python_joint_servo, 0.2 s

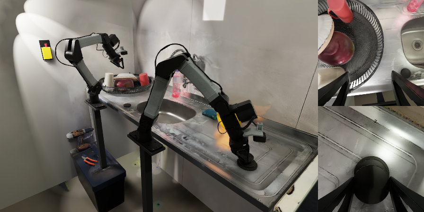R joints -58 109 67 -17 0 0, 234 -692 168, 26 -42 -87, -85 -52 0, 62. L joints 17 61 69 -69 11 19, 243 349 365, 51 -5 -86, -9 -100 0, 72. Camera -460 -996 664, 57 72 -39, 78 -62 0
right.servo_j([-1.017, 1.910, 1.161, -0.305, 0.001, -0.002])
right.gripper.move(0.062)
left.servo_j([0.292, 1.072, 1.199, -1.196, 0.197, 0.331])
left.gripper.move(0.072)

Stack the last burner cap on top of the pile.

right.servo_j([-1.017, 1.957, 1.180, -0.271, 0.002, -0.001])
right.gripper.move(0.059)
